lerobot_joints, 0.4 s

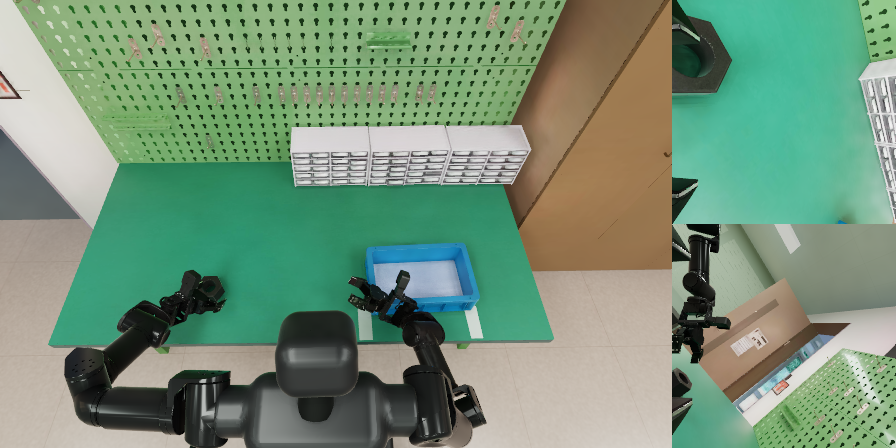R joints 3 -26 14 -98 -61 19 57, 412 -71 235, 28 90 33, 82 -5 -58, 107. L joints -24 81 -61 -94 64 3 -16, 463 385 96, 63 -45 -63, -58 -81 0, 107. Camera -161 -39 1403, 57 0 -82, -1 -100 0
{"right_j1.pos": 3.0, "right_j2.pos": -26.2, "right_j3.pos": 14.4, "right_j4.pos": -97.6, "right_j5.pos": -61.3, "right_j6.pos": 19.2, "right_j7.pos": 57.3, "right_grip.pos": 99, "left_j1.pos": -23.7, "left_j2.pos": 81.1, "left_j3.pos": -61.0, "left_j4.pos": -94.3, "left_j5.pos": 63.9, "left_j6.pos": 2.7, "left_j7.pos": -16.4, "left_grip.pos": 100}

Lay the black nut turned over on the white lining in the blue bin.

{"right_j1.pos": 3.0, "right_j2.pos": -26.2, "right_j3.pos": 14.4, "right_j4.pos": -97.7, "right_j5.pos": -61.2, "right_j6.pos": 19.1, "right_j7.pos": 57.2, "right_grip.pos": 100, "left_j1.pos": -22.6, "left_j2.pos": 80.6, "left_j3.pos": -61.4, "left_j4.pos": -88.2, "left_j5.pos": 65.2, "left_j6.pos": 0.1, "left_j7.pos": -18.4, "left_grip.pos": 100}
